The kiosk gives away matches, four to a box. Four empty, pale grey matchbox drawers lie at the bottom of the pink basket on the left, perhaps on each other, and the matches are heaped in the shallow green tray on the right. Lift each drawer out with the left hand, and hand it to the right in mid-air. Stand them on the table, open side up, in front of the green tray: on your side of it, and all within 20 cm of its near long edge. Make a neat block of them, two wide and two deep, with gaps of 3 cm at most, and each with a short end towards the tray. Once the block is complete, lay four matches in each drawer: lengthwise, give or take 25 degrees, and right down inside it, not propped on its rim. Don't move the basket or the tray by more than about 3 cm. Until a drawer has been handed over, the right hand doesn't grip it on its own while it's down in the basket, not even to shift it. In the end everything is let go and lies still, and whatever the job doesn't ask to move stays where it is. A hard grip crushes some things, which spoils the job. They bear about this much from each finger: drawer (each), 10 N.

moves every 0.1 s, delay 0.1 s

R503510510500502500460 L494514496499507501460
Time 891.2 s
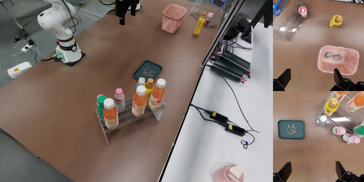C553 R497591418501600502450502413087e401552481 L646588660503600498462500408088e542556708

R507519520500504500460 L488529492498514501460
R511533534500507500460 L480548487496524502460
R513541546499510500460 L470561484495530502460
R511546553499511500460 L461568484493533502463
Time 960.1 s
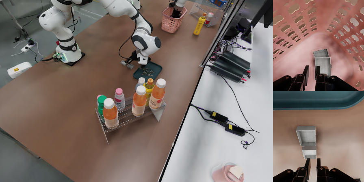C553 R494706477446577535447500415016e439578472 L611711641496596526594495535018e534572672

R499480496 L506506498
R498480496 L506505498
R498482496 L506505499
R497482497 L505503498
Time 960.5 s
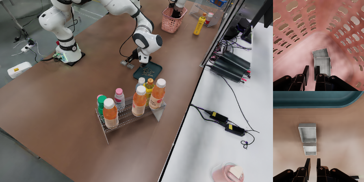C553 R495703477446577534447500415016e439577473 L611712641497596527594493535018e534573671

R497483497 L504501498e496506492
R497484497 L502500498e495505493
R497487497
R497490497
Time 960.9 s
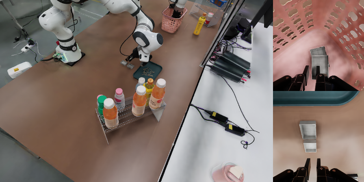C553 R495700476446577534447500415016e438576473 L613712641498596527594492534018e533574669

R496492498 L498499501
R496493498 L498498502
R496493498 L498498502
R496493498 L498499501
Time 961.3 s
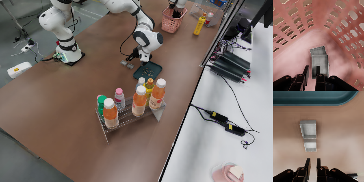C553 R495699476446577534447500415016e438576473 L613713641498596527594492534018e532575668

R496493498 L498499500
R496495498
R496497499
R496500500
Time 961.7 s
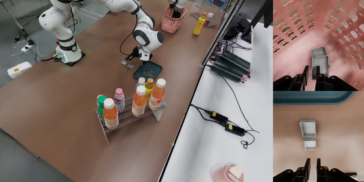C553 R495697476446577534447500415016e437575473 L613712641497596528594493534018e532575668

R496502500
R497502500
R499502500
hold
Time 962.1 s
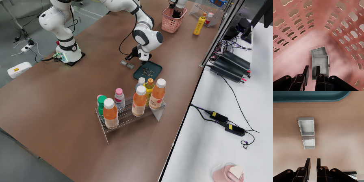C553 R494697476445577534447500415016e436574473 L613712641497596528594493534018e532575668

R502501500
R502501500
R502501500
hold
hold
